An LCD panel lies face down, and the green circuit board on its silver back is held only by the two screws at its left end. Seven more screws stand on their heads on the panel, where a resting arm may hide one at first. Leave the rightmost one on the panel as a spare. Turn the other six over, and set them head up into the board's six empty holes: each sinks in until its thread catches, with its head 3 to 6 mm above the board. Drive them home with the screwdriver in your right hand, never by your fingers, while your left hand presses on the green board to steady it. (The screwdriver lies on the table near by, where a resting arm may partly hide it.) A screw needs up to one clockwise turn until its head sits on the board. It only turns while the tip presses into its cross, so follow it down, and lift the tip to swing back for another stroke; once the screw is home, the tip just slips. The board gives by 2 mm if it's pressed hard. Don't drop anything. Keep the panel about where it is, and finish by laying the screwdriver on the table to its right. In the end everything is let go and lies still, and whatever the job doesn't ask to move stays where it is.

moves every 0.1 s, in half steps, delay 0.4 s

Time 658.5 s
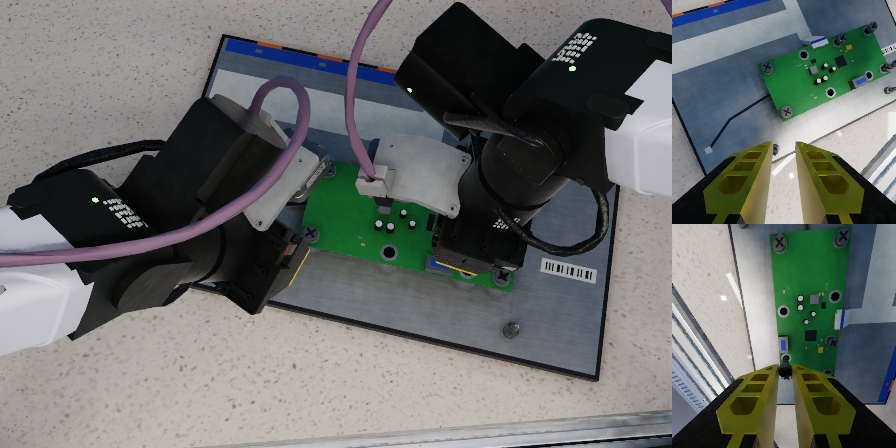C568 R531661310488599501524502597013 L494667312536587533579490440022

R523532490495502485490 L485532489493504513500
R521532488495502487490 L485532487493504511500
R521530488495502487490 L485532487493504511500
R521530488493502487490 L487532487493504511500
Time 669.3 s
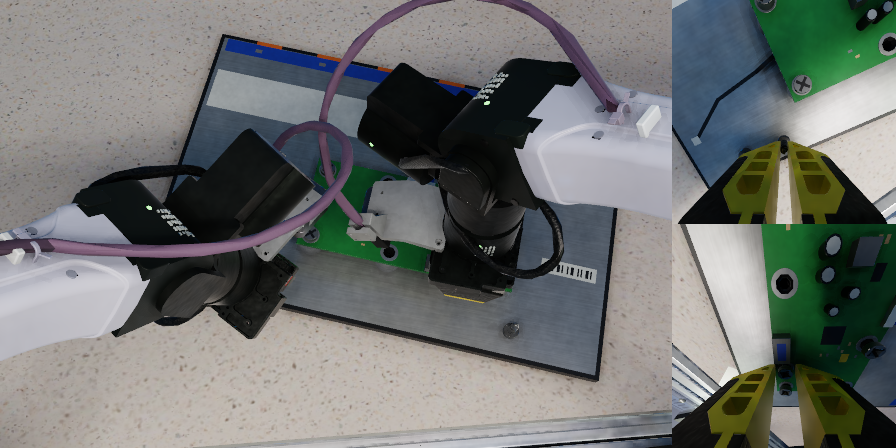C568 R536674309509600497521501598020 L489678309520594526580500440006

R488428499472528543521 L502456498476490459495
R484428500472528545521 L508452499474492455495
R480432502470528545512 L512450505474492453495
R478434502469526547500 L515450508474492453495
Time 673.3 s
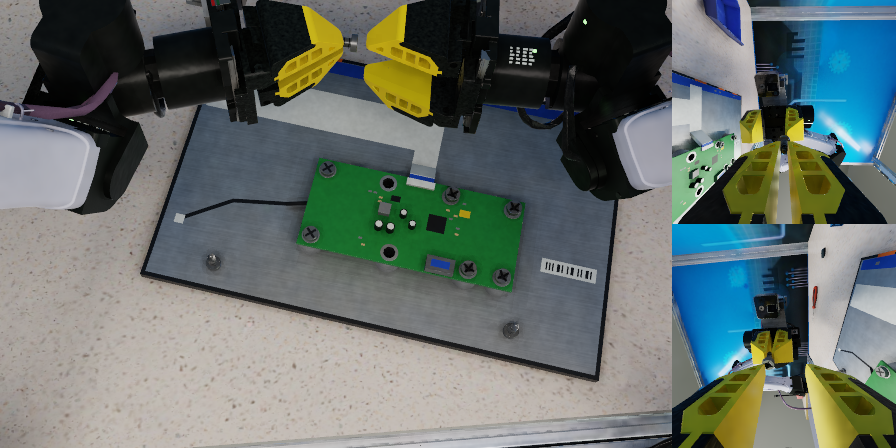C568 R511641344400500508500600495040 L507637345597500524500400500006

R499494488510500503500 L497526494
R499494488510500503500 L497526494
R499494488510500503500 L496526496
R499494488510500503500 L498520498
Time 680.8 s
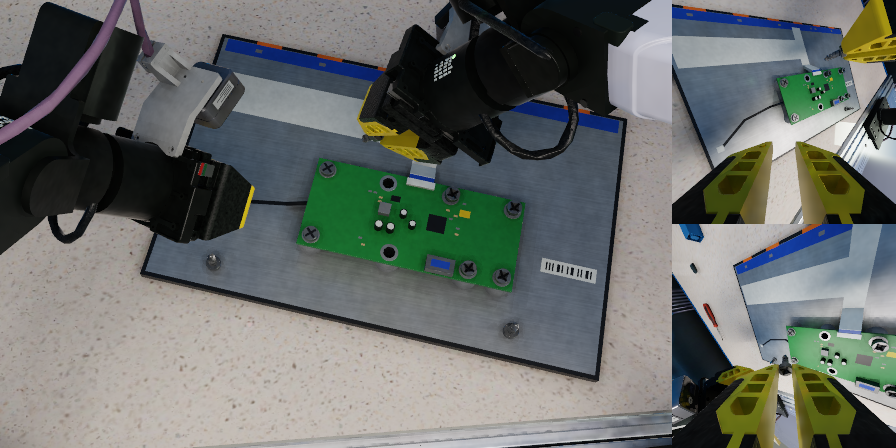C568 R513654333449585509580552469013 L485660319558579522576458451022

R523546494486512462490 L485530492514508525500
R525540492487512469490 L488520499512506517500
R525540492487512465490 L488522499512506519500
R521538492486512462490 L490524501514508521500
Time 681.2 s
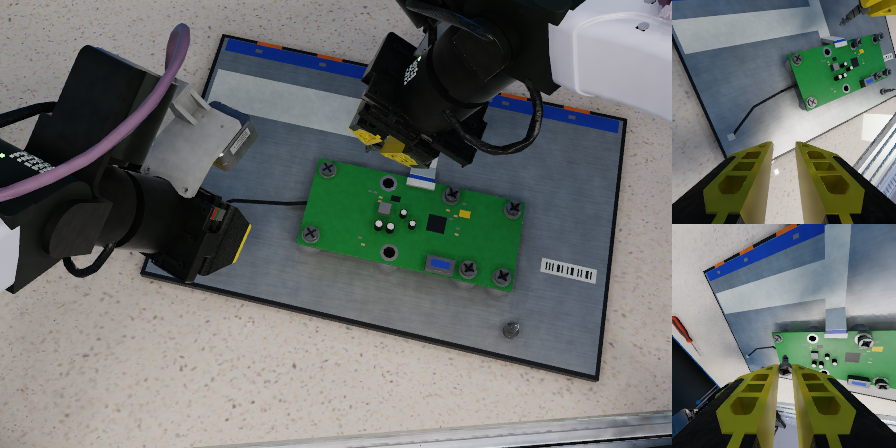C568 R513658333464593507586536463013 L482667315544586525580475446022

R519540494486512458490 L492526499516510526500
R523542490486512458490 L492526501514508525500
R529538489487510465490 L490524501508504519500
R531534487489508473490 L490522503505502513500
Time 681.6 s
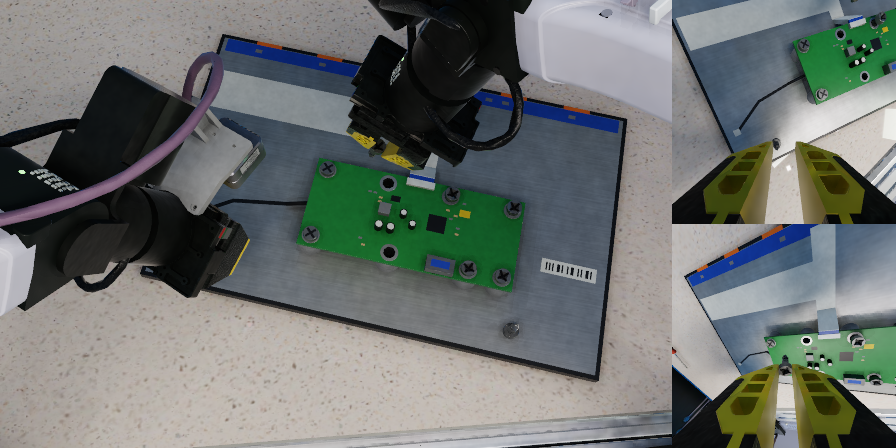C568 R514660333473596506588526460013 L481669314535589528581486443022

R529530489490506477490 L490522503501502508500
R525528492492506481490 L494522499
R521528494494506481490 L496522498
R521528494494506483490 L496520498
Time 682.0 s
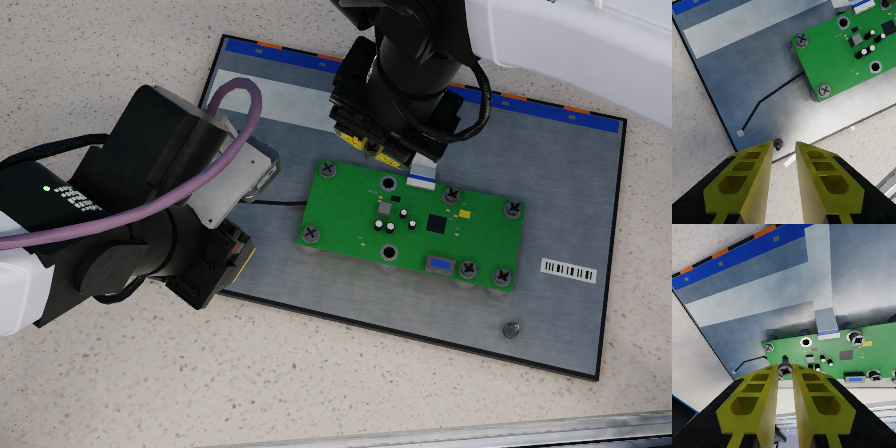C568 R513662333483599503589517457013 L481670314528590533579497439022

R521528494494506483490 L496520498
R519528494494506483490 L496520498
R519528494494506483490 L496520498
R519528494494506483490 L496520498
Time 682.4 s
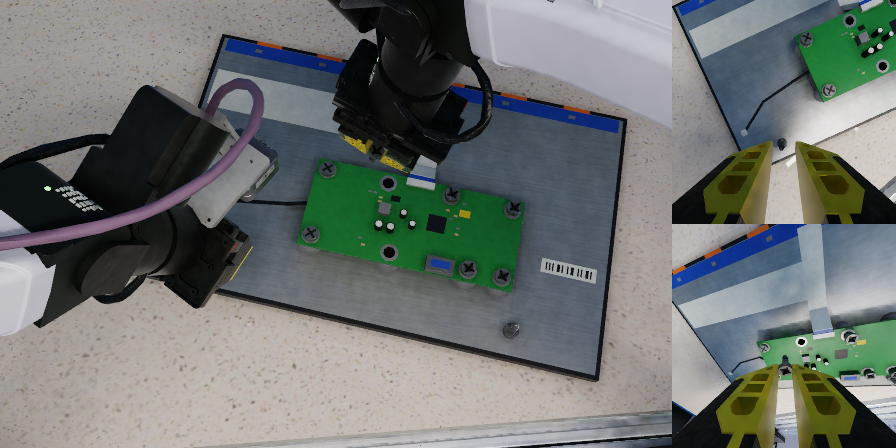C568 R514662333485599503589515456013 L481670314526590534580499440022

R519528494494506483490 L496518498
R519528494494504483490 L498512498
R517524494493504485490 L500504500
R515520495493504487490
R513520495495502487490
R513520495495502487490
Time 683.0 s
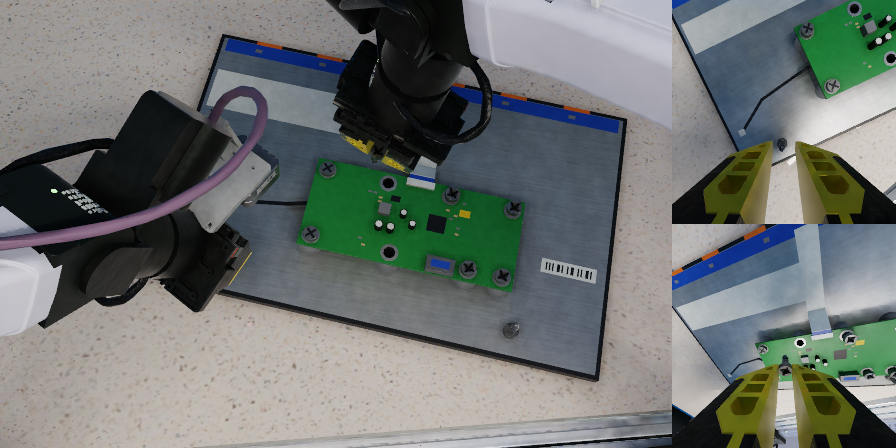C568 R514663333486599502589513455013 L480672314526591532579500439022

R513518495495502487490
R513518495495502489490
R511518495495502489490
R511520495495502489490
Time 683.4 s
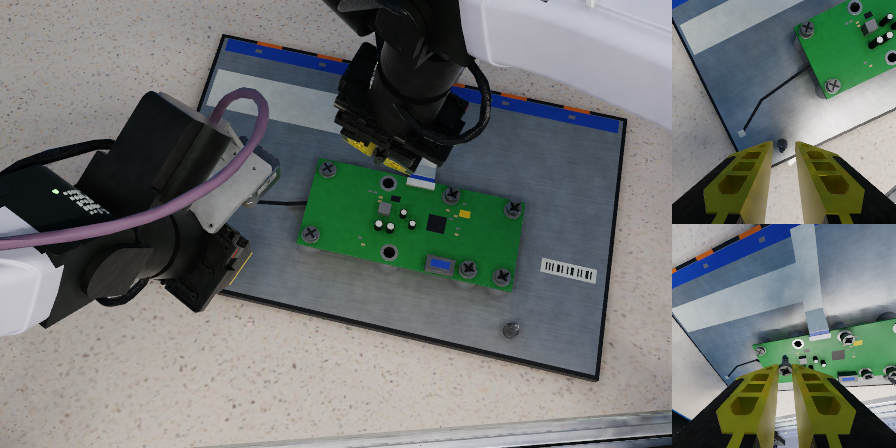C568 R515663333487599502589512455013 L480672314526591533579500438022

R511520495495502489490
R511520495495502489490
R511518495495502489490
R511520495495502489490
R511516495495502489490
R508512497497502492490
R508510497497502492490
R508510497497502494490
R513518495495502489490 L498510502
R517524492493502485490 L498518504502498500500
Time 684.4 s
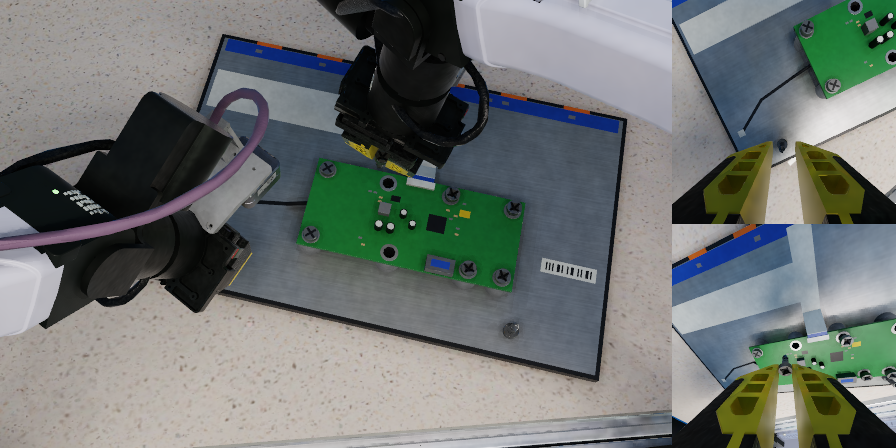C568 R515664333489599501589510455013 L480672314526591533579500438022

R519530492492502483490 L494526501500498502500
R519532490492502483490 L494526499500498504500
R515528491491502485490 L492520499500498504500
R513522493493502489490 L494516497498498504500
R513520493493502489490 L494514495
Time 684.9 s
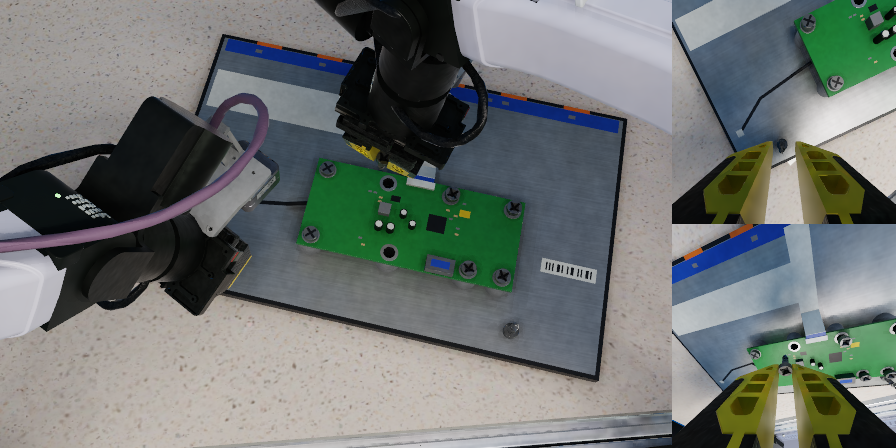C568 R516665332491600500589508455013 L480674313525591532579500438022

R513518493495502489490 L494514495498500502500
R511518493495502489490 L494510495
R511516493495502491490 L498504500
R507510495496500496490 L500496502
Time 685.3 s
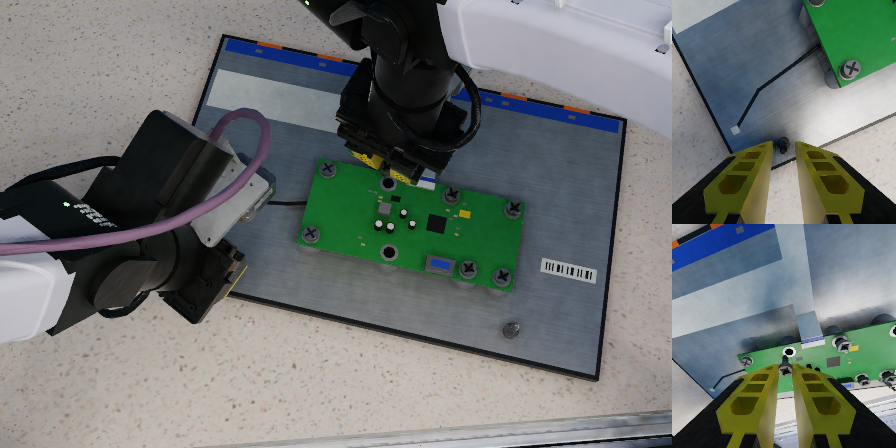C568 R517668332494600498589504455013 L479678313523592531579501439022

R502502498498500500490 L502492504
R502502496 L502492504
R502502496 L502492504
R502504496 L502492504
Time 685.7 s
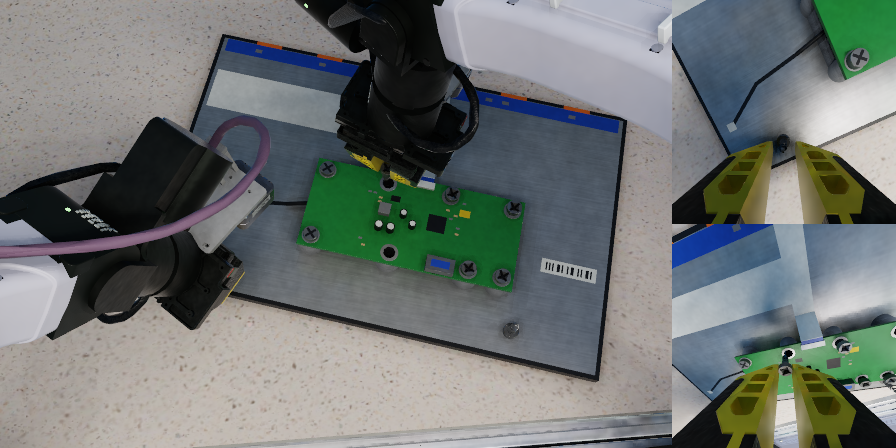C568 R517669332495600497589503454013 L478679312522593530579501439022

R502504496 L502492504
R502504496 L502492504
R502504496 L502492504
R502504496 L502494504
R502504496 L502494502
R502502498
R502504496
R502504496
R502502496
R502502496
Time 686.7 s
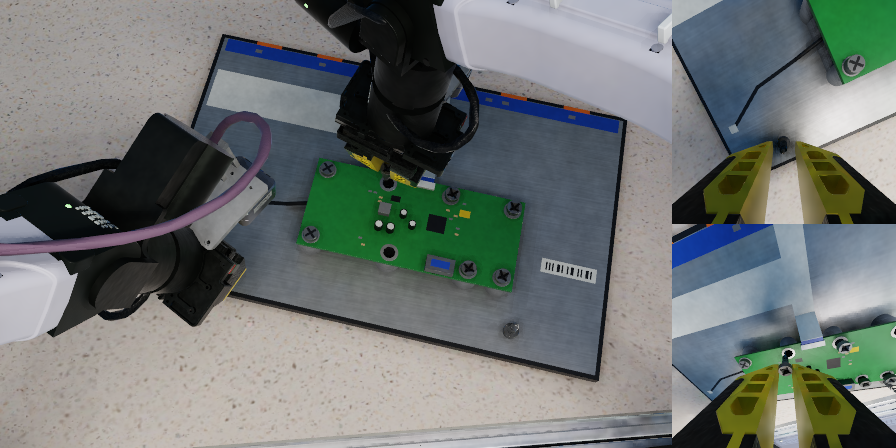C568 R517669332495600497589503454013 L478678312522593530579501439022

R502502498
R502502496
R502504496
R502502498
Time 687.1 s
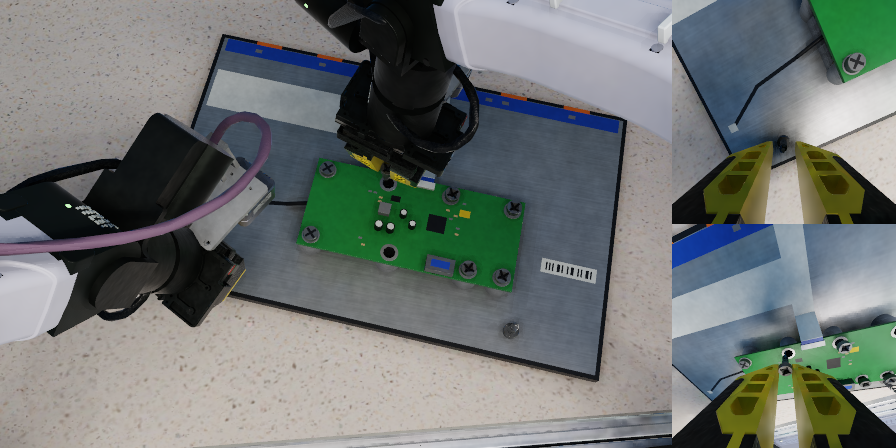C568 R517669332495600497589503454013 L478678312522593530579501439022

R502502498
R502502496
R502502498
R502504496
R502502498
R502502498
R502502498
R502504496
R507508493496500496490
R509514489493500493490
R513516487491500491490
R513518487491500491490
R513516487491500491490
R511514489493500493490
R505504494496500498490
R500498500500500502490
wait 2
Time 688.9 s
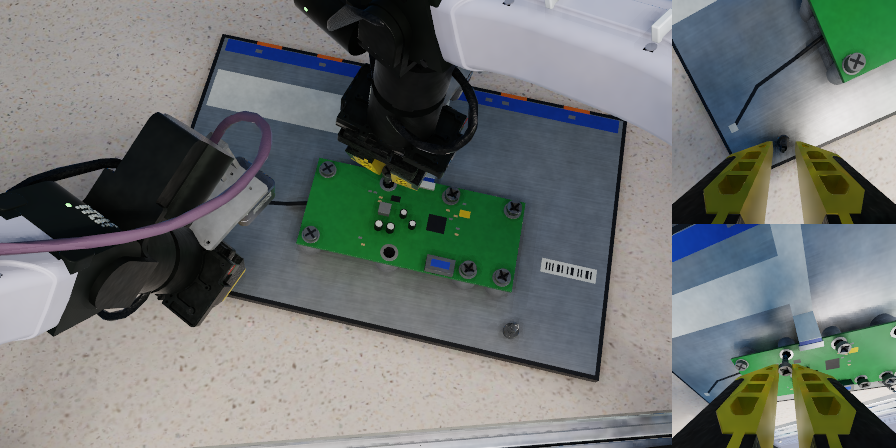C568 R517670331496600496589502454013 L478678312522593530579501439022

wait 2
R502508498498500498490
R504518496496500496490
R504524496495500493490
R504530496493500493490
R505536494493500493490
R504536496493500493490
R504532496493500493490
R504534496493500491490
R504534496493500491490
R504530496493500491490
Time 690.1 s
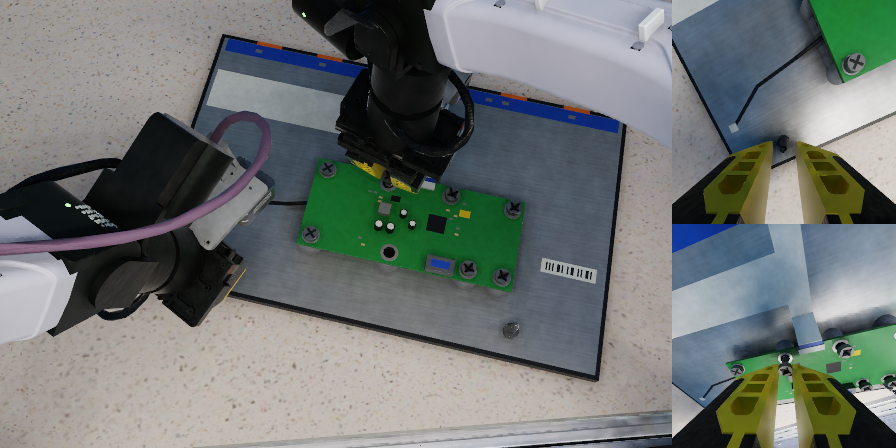C568 R517672331498600495589500454013 L478678312522593530579501439022

R505530494493500493490
R505530494493500493490
R505530494493500493490
R505530494493500493490
